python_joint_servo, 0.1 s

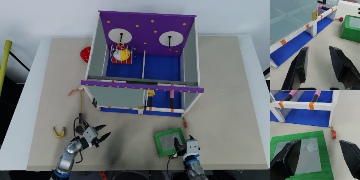R joints 25 -42 -36 -56 72 51 -9, 218 -227 107, 88 10 -46, 10 -99 -4, 69. L joints 12 64 32 -36 -57 37 -37, 258 130 149, 54 -77 -35, -82 -57 0, 37. Camera 75 -10 1044, 39 1 -92, -2 -100 -1
right.servo_j([0.435, -0.725, -0.627, -0.981, 1.264, 0.898, -0.164])
right.gripper.move(0.069)
left.servo_j([0.208, 1.122, 0.564, -0.629, -0.991, 0.646, -0.638])
left.gripper.move(0.037)

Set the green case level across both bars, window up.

right.servo_j([0.746, -0.496, -0.701, -0.954, 0.884, 0.579, 0.342])
right.gripper.move(0.070)
left.gripper.move(0.035)
